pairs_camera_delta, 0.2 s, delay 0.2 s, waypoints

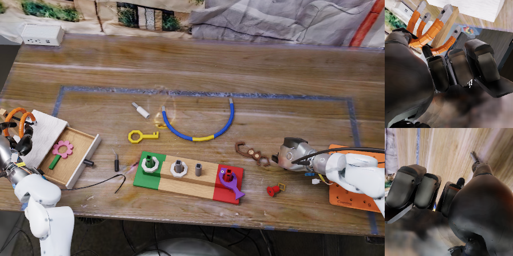R 305 96 1169, 23 7 97, 88 40 -24, 26, tips 0 -143 243, -1 -180 243, 9 -146 145, 33 -145 138, 48 -147 128. L -497 -7 1091, 8 -49 87, -99 -12 2, 25, tips -36 151 231, -35 185 230, -13 155 133, 7 158 128, 24 168 121. Camera 1105, 0 -52 -86

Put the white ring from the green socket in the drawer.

R: position x=+0 y=-1 z=+0 rotation rx=-0.1 ry=+0.1 rz=-0.1 grip=+3 thumb thumb_x=+0 thumb_y=-1 thumb_z=+0 index index_x=+0 index_y=+2 index_z=-1 | L: position x=+0 y=-15 z=-26 rotation rx=-0.1 ry=+0.7 rz=+0.1 grip=+3 thumb thumb_x=+0 thumb_y=+1 thumb_z=+0 index index_x=+0 index_y=-1 index_z=+0
